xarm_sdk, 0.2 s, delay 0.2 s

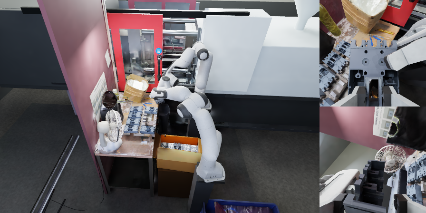R 426 -197 299, 52 85 12, 33 -7 -94, 62. L 415 -147 318, 22 -31 -92, -86 -52 -3, 20. Camera 306 1344 1460, 5 -76 -64, -100 -7 0
right.set_servo_cartesian([426.1, -197.0, 298.7, -83.0, -18.3, -33.6])
right.set_gripper_position(670)
left.set_servo_cartesian([414.9, -146.7, 317.9, -178.0, -22.6, -59.6])
left.set_gripper_position(217)

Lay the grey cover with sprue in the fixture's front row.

right.set_servo_cartesian([427.6, -199.2, 299.1, -82.8, -18.7, -34.2])
right.set_gripper_position(674)
left.set_servo_cartesian([415.8, -145.2, 317.9, -178.3, -22.5, -58.9])
left.set_gripper_position(140)
